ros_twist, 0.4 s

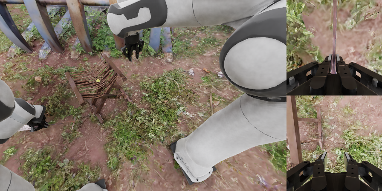R 535 -172 359, 3 -1 -100, 19 -98 2, 36. L 471 462 93, 1 2 -100, -96 27 0, 8. Camera -1 -1 802, 51 -22 -83, -40 -92 0

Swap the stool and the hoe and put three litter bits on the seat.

right_twist: {linear: {x: -0.006, y: -0.116, z: -0.016}, angular: {x: 0.01, y: -0.03, z: -0.02}}
right_gripper: {position: 0.036}
left_twist: {linear: {x: 0.069, y: 0.092, z: -0.006}, angular: {x: 0.00, y: 0.00, z: 0.00}}
left_gripper: {position: 0.000}
